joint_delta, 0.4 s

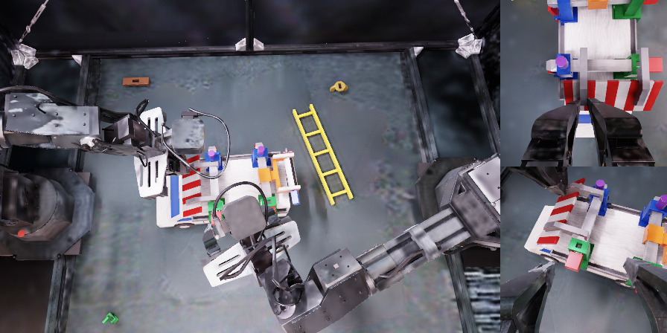R joints 26 28 -22 127 -87 -82, -65 51 208, 71 34 -61, 41 -91 -3, 67. L joints 9 -21 37 -3 47 7, 45 139 174, 3 -45 -89, -100 -5 0, 8. Camera -188 29 822, 34 -2 -94, -3 -100 1

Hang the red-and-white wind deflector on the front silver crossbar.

R489517471500478480501 L514503525486462517492
